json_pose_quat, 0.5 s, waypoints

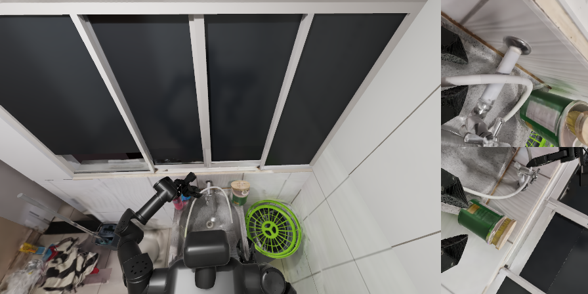R 215 -198 191, 99 5 -11, 10 -86 49, 39. L 546 67 122, 21 -58 -79, -88 -47 10, 31. Camera -56 -43 1318, 65 -3 -76, -4 -100 1
{"right": {"position": [0.215, -0.198, 0.191], "rotation": [0.153, 0.715, 0.210, 0.648], "gripper": 0.039}, "left": {"position": [0.546, 0.067, 0.122], "rotation": [0.207, 0.819, -0.474, 0.249], "gripper": 0.031}}

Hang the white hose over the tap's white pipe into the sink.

{"right": {"rotation": [0.153, 0.715, 0.210, 0.649], "gripper": 0.040}, "left": {"position": [0.540, 0.082, 0.149], "rotation": [0.208, 0.819, -0.473, 0.249], "gripper": 0.032}}
